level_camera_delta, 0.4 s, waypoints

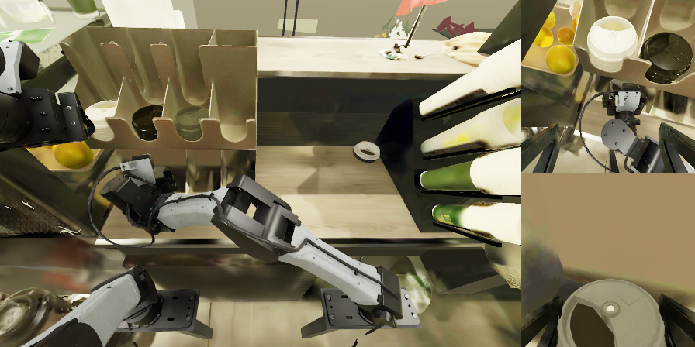R -315 499 417, -27 27 92, 96 -2 29, 81. L -321 221 272, -20 72 67, 96 0 28, 85. Camera 568, 2 76 65, 100 -2 0

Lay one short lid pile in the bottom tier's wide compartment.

R508504507498500496497 L500500500500500500501
